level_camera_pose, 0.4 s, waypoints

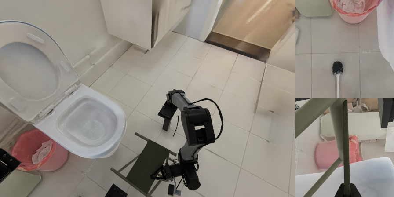R 28 838 91, -96 16 -22, -19 -98 10, 3. L -433 484 51, -39 89 23, 53 2 85, 98. Camera 1166, 0 84 55, 100 0 0
R507710273404516478481402510003 L392621263461589523553502585098

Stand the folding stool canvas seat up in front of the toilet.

R504718274403515481484401501000
